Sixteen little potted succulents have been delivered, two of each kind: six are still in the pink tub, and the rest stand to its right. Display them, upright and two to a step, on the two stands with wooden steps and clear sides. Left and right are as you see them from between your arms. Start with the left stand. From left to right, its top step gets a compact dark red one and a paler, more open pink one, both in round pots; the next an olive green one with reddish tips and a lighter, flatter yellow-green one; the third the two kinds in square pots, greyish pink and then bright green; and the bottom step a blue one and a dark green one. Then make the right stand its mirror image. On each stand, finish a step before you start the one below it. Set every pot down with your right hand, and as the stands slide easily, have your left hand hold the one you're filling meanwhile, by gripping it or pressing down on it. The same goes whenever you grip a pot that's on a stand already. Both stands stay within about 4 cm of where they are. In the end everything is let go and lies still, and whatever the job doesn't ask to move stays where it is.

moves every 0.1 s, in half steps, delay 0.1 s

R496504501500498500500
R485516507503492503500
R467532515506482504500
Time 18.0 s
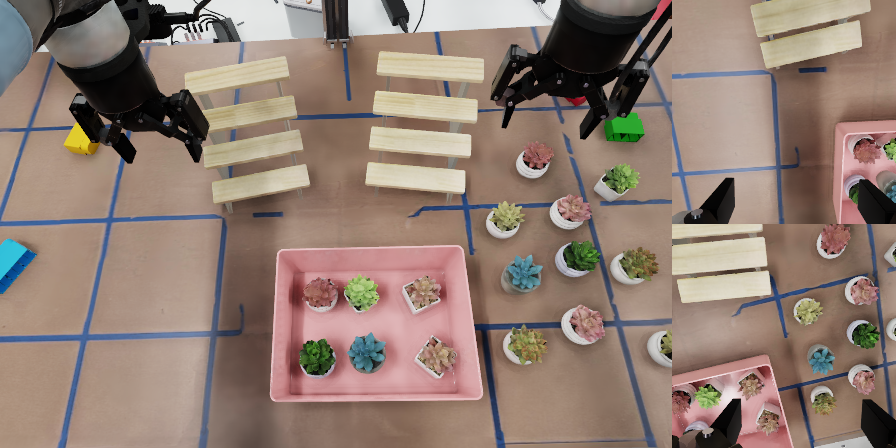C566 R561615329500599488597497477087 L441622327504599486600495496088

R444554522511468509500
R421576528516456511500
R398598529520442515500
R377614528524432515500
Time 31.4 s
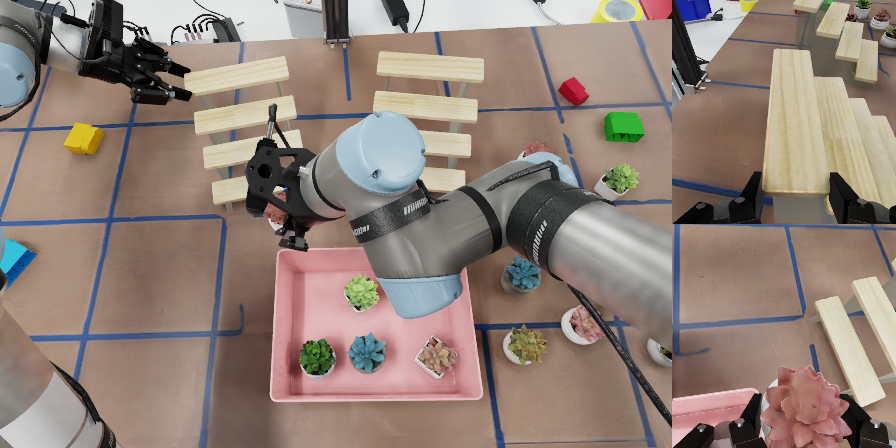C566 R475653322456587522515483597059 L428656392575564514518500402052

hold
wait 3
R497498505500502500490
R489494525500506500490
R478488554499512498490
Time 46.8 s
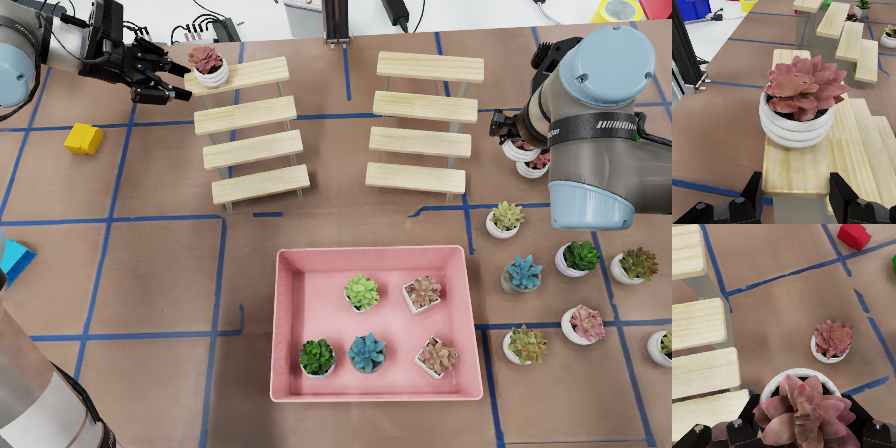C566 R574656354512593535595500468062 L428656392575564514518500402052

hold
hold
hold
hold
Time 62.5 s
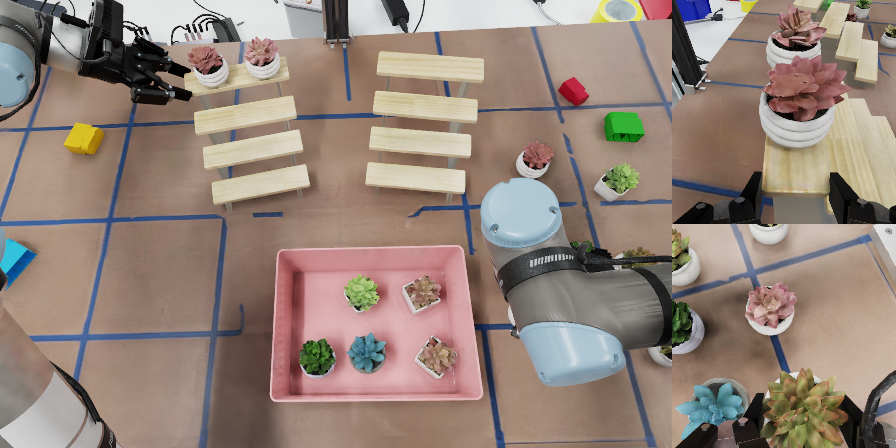C566 R573674286536593488468500405056 L428656392575564514518500402052

R498494507
R499498504
hold
hold
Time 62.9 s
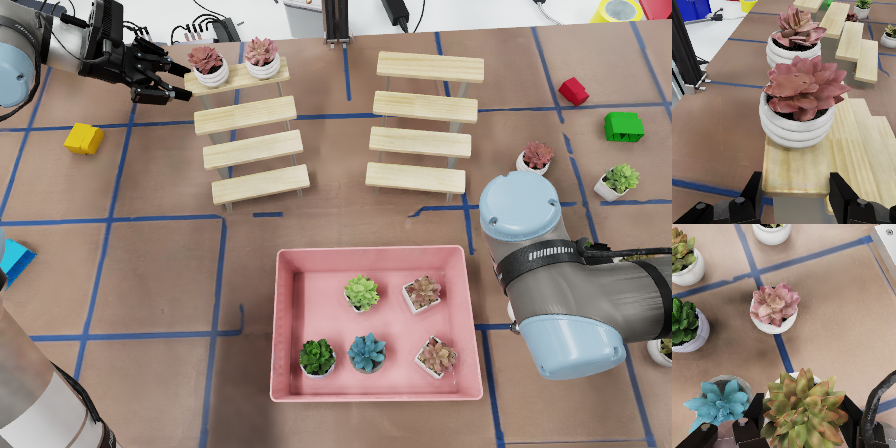C566 R573673287536593488468500405056 L428656392575564514518500402052

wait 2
R499500503
R491496518501494502490
R479490538499484504490
R464480569498472507490
R446472598499460509490
R427464625497448511490
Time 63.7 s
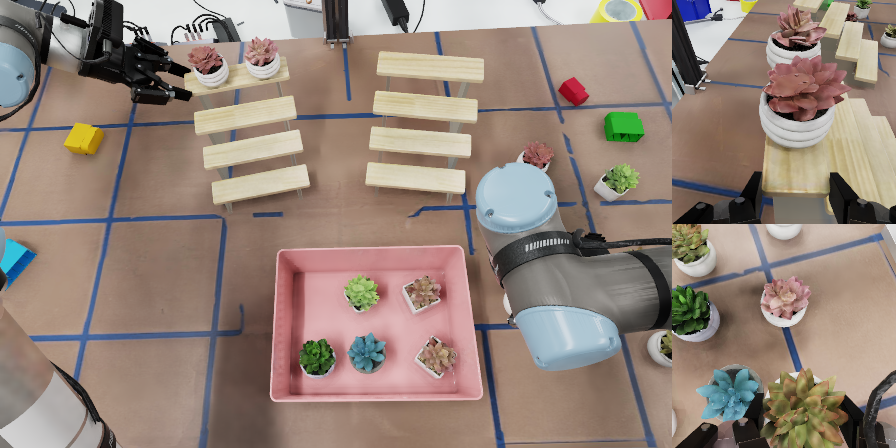C566 R571672291535593490473500404056 L428656392575564514518500402052

R406460649498436513490
R385456668496426514490
R364454683496416514490
R343452695498408513490
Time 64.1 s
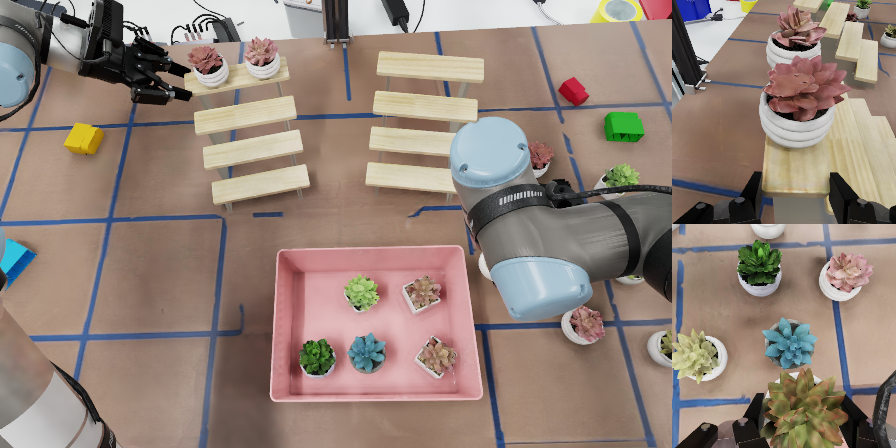C566 R561668308532595497498498400056 L428656392575564514518500402052

R322454702498400513490
R357466654499422511490
R342468655501418508490
R325470654501412508490
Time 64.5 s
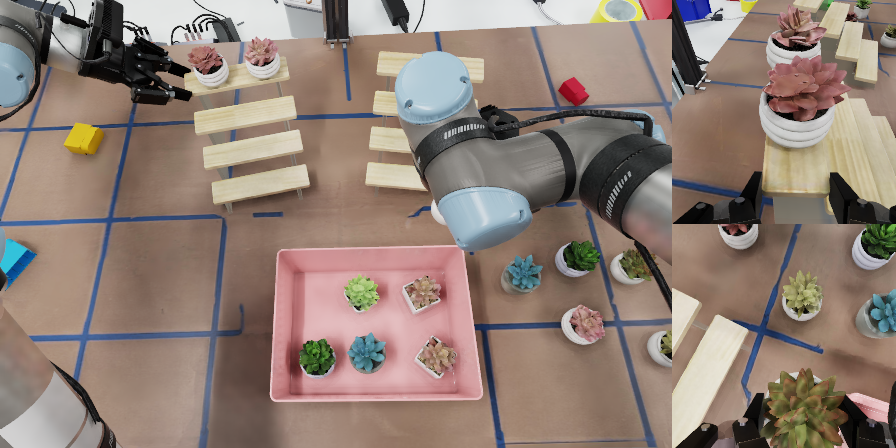C566 R542662331526596507535498406056 L428656392575564514518500402052

R297470663502402508490
R334476628502420506490
R316478626504414505490
R301482620505410503490
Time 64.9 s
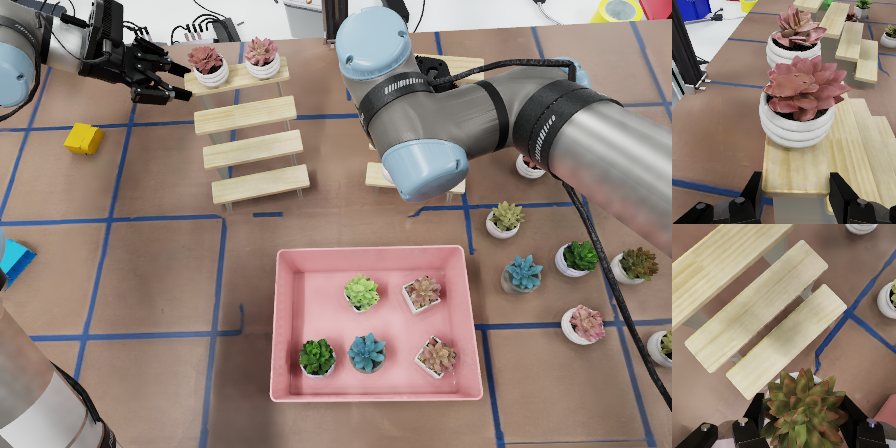C566 R521659349518597516566500425056 L428656392575564514518500402052

R274484620507402502490
R318488593507422502490
R307490586508418499490
R302494576510416499490
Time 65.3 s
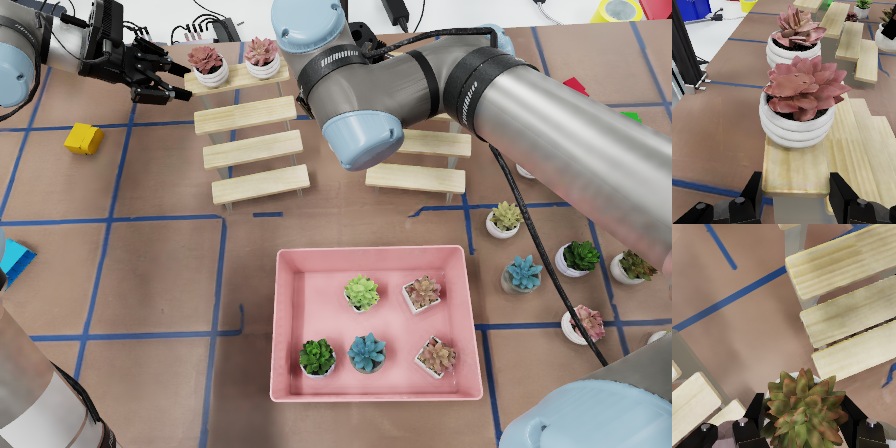C566 R498657363510597523589502454056 L428656392575564514518500402052

R287496570512412498490
R278498562514410498490
R283500550514412498490
R298502539514418498490
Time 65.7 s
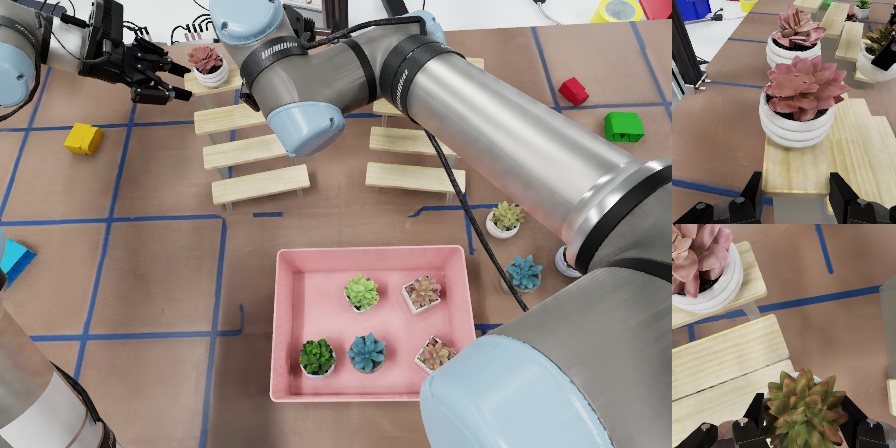C566 R473657372501595530599503488056 L428656392575564514518500402052

R320502528514426498490
R346504517511438496490
R377504509510450497490
R411504504508464498490
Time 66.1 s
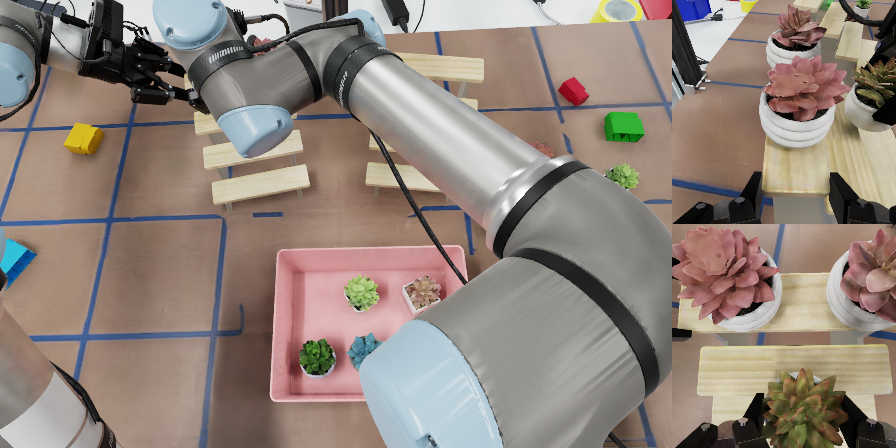C566 R451657376492594534598501519056 L428656392575564514518500402052

R444502502506478498490
R466502500504488499490
R482500502502494499490
R492500501
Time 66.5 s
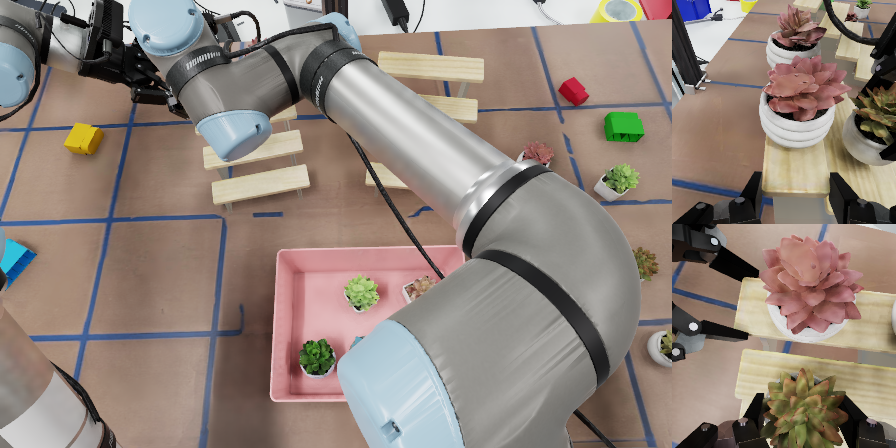C566 R443657376489593535595500530056 L428656392575564514518500402052

R496500499
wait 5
R496510508
R492518513
R488528521
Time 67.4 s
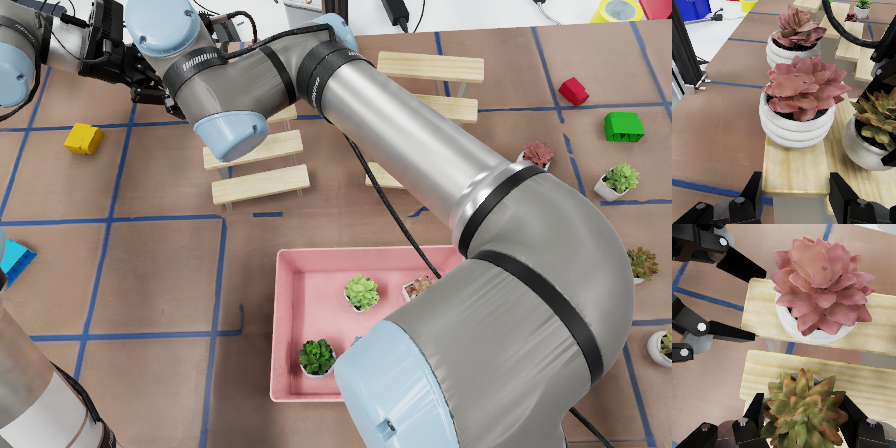C566 R442657376489593535595500531056 L428656392575564514518500402052

R489526518
R491526518
R495526516
R498524513
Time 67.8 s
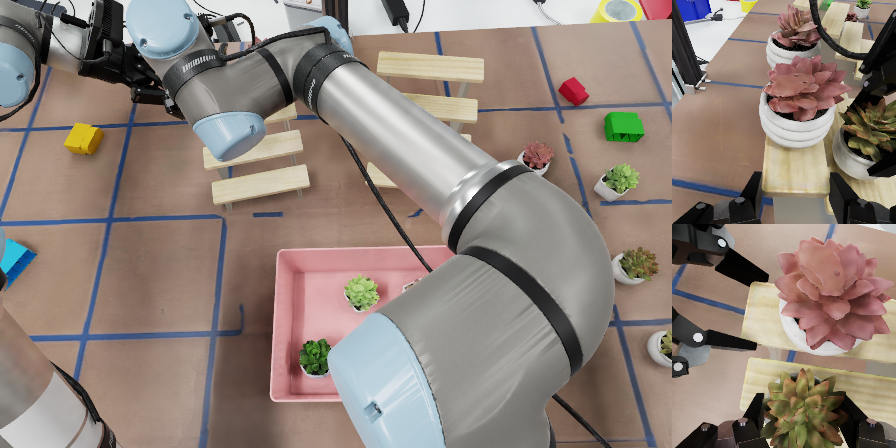C566 R440660378488593536595500531056 L428656392575564514518500402052

R500500500
hold
R504490494
R504488494
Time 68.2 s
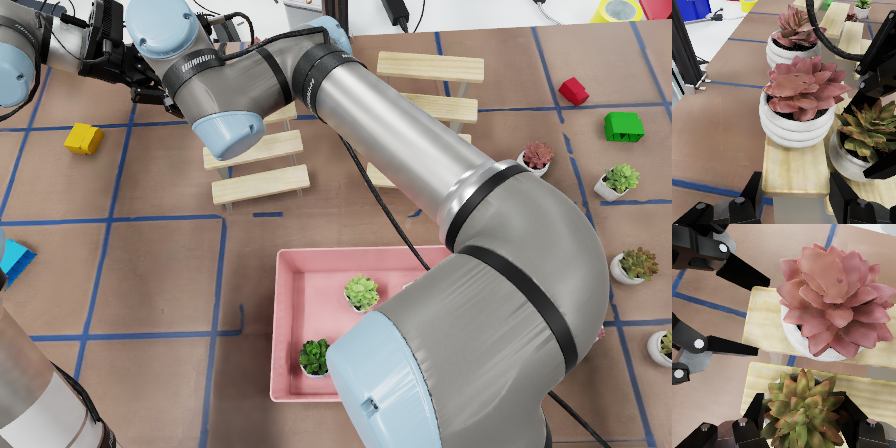C566 R440660379488593536595500531056 L428656392575564514518500402052

R503488497
R503488497
R502488499
R500488500
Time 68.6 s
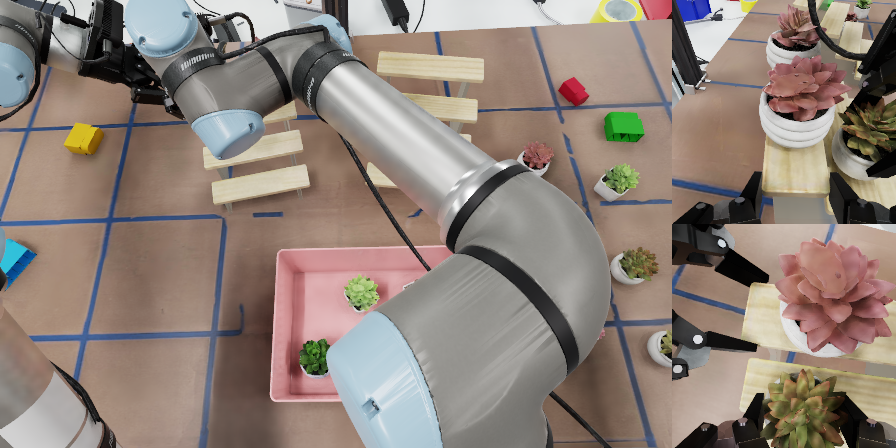C566 R440660378489593535595499532056 L428656392575564514518500402052

R500490500
R501492502
R501494502
hold
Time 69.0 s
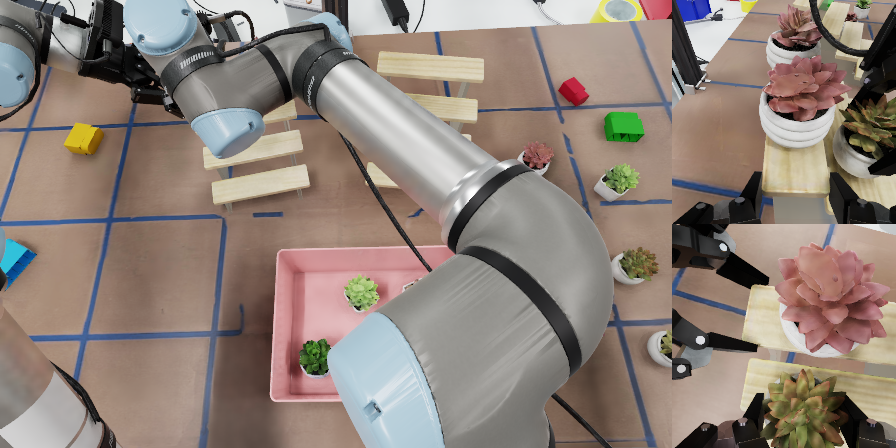C566 R440659378489593535595500531056 L428656392575564514518500402052

hold
hold
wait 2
R501502502493500498490
R499502504486500496490
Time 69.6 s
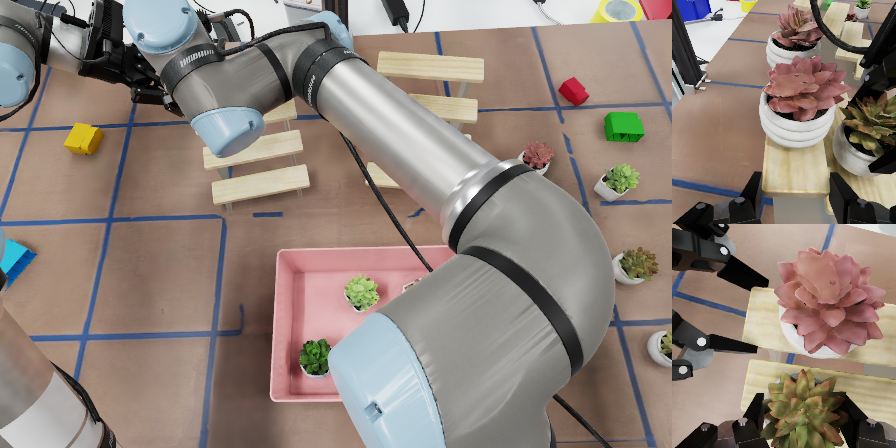C566 R440658378489593535595500531056 L428656392575564514518500402052

R500504506479500492490
R500510506473500490490
R502512506479500492490
R501512502484500495490
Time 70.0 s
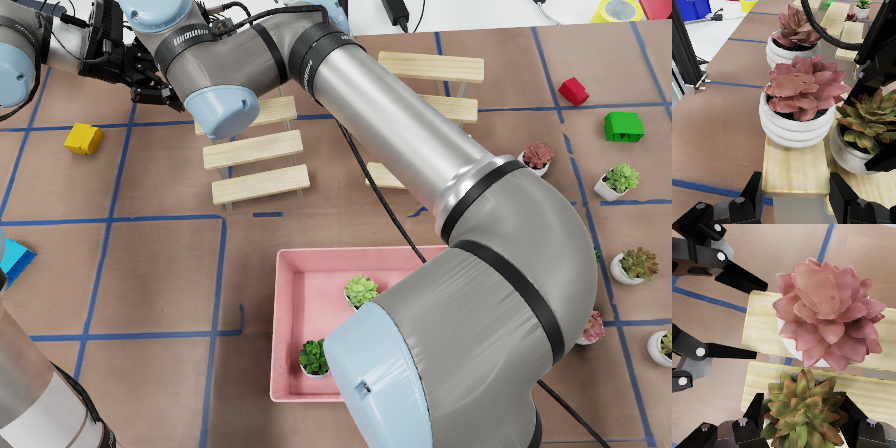C566 R440657379491595529595500531056 L428656392575564514518500402052

R502512499491500497521
R500512500495500497521
R500510500497500499521
R500510500497500499521
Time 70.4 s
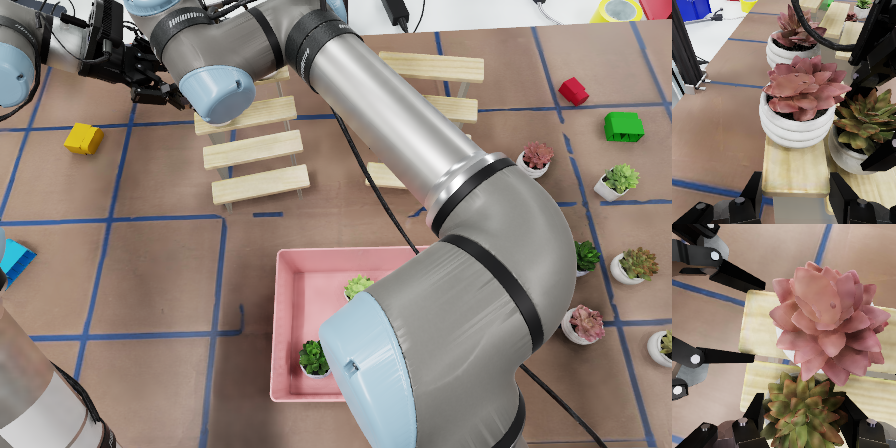C566 R440658380492597524595500531056 L428656392575564514518500402052

R499510498497500499520
R501508497497500499505
R501506497
R500504500
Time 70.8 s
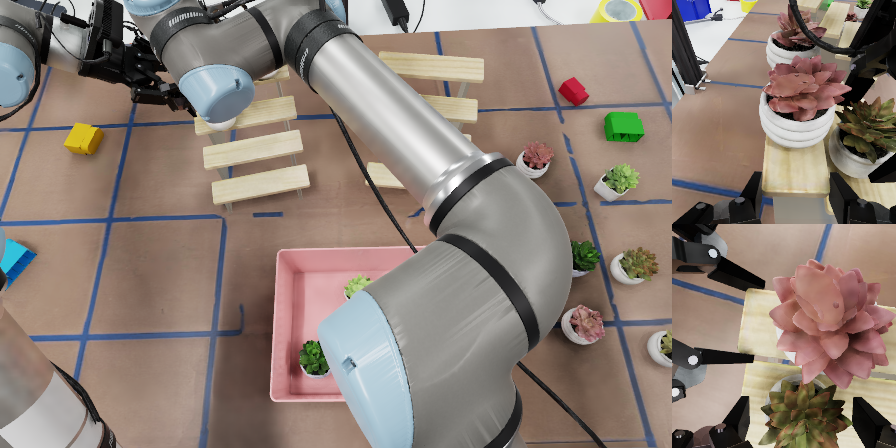C566 R440659380492597523595500531077 L428656392575564514518500402052

hold
hold
hold
hold
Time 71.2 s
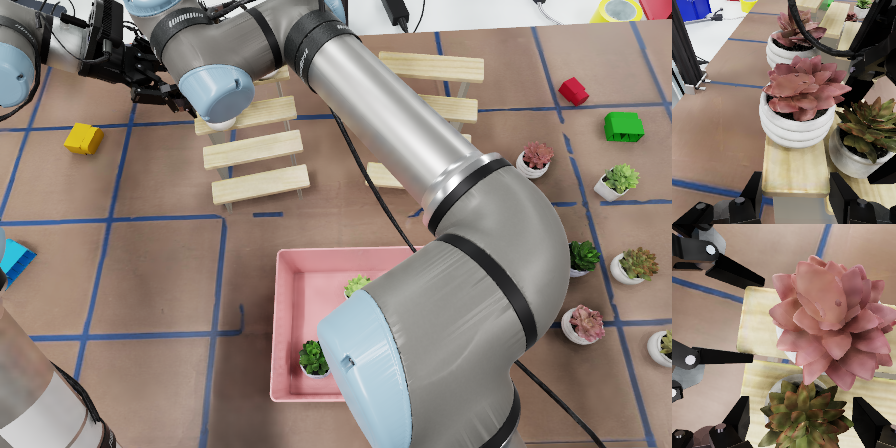C566 R440659379493597523595500531077 L428656392575564514518500402052

hold
R506482481
R512466465
R522440438
R526418418
R531406401502498499507
R535398394502498499507
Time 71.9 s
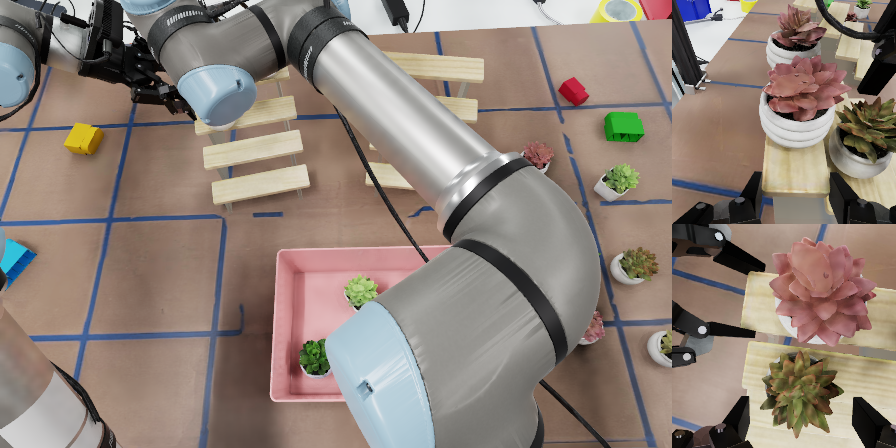C566 R443654374493597523595500531077 L428656392575564514518500402052

R527420415502498499507
R519444441501500502507
R510466465
R505482482
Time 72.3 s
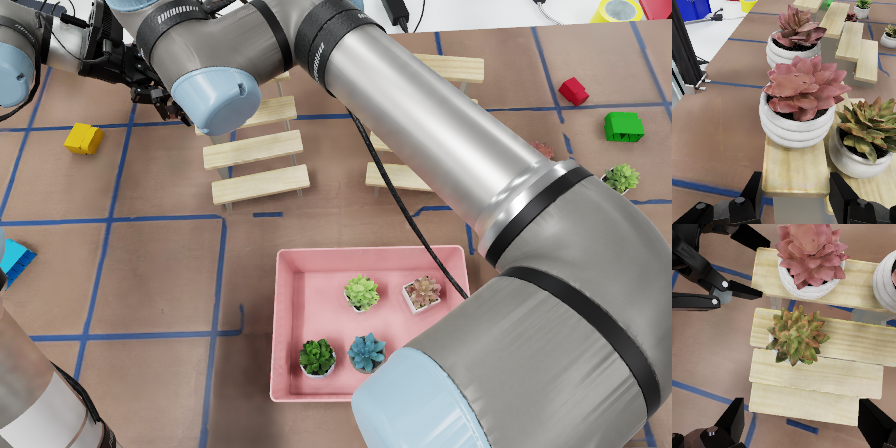C566 R446644364493597523595499532084 L428656392575564514518500402052

R501488489
R500492494
R499494496
hold
